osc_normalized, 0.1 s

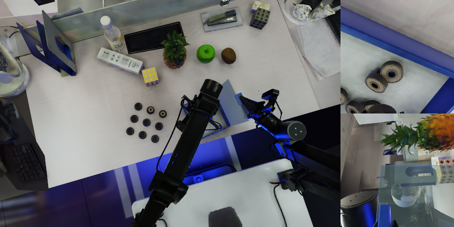R 348 -151 174, 82 57 5, -2 12 -99, 8. L 352 -16 59, 2 -7 -100, 86 51 -2, 21. Camera 274 132 882, 13 -4 -99, -26 -96 1

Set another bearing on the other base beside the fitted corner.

[0.000, 0.000, 0.000, 0.000, 0.000, 0.000, 1.00, -0.005, 0.087, -0.008, -0.010, -0.002, -0.040, 0.77]
